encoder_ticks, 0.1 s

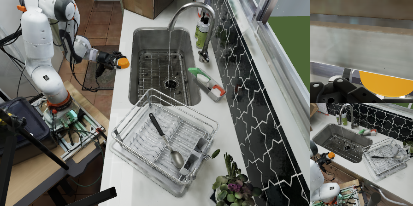R joints -5 18 33 -151 -92 80 166, 425 -70 250, 44 -90 -2, 90 44 -2, 88. Camera -94 -852 1127, 41 40 -82, 70 -72 0
1990,2258,2428,328,1006,2962,3933,88

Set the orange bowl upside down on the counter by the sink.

1996,2254,2430,325,1008,2954,3924,88
